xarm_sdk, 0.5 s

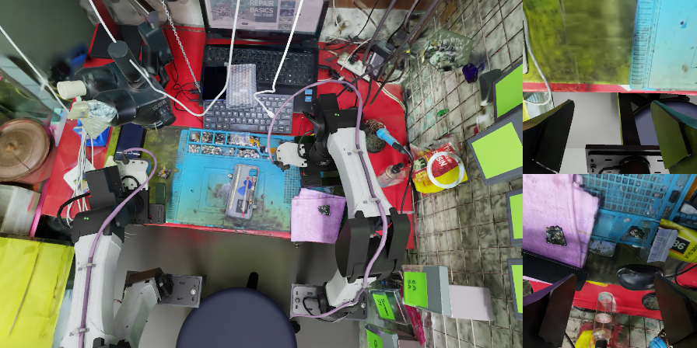R 346 -185 100, -8 10 -99, 98 17 -6, 87. L 202 280 83, 42 1 -91, 1 -100 0, 86. Camera 79 -26 885, 29 1 -96, 7 -100 1
right.set_servo_cartesian([346.4, -184.8, 100.1, -176.5, -6.5, 99.5])
right.set_gripper_position(846)
left.set_servo_cartesian([201.8, 280.0, 82.8, -179.7, -25.0, 0.4])
left.set_gripper_position(843)

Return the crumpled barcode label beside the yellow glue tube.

right.set_servo_cartesian([337.2, -189.3, 106.0, -177.9, -6.5, 99.7])
right.set_gripper_position(848)
left.set_servo_cartesian([201.7, 280.0, 82.9, -179.7, -25.0, 0.4])
left.set_gripper_position(847)
